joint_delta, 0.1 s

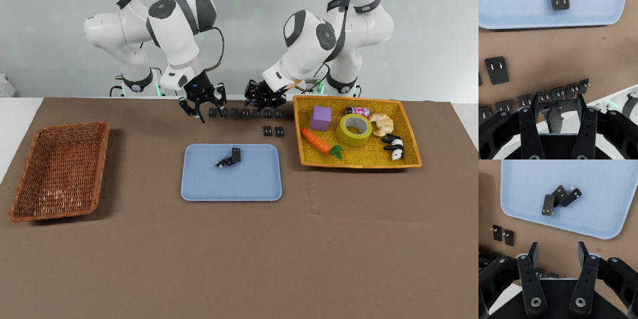R joints 14 -24 23 -147 28 138 10, 354 -100 152, 10 31 -95, 18 -94 -29, 57. L joints 8 -32 -56 -146 -66 118 2, 269 34 118, -17 -48 -86, -1 -87 48, 51. Camera 1033 -45 868, -58 3 -81, 2 100 2

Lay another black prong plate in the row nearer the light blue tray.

R484576513545438516459501 L508519477520553531611460
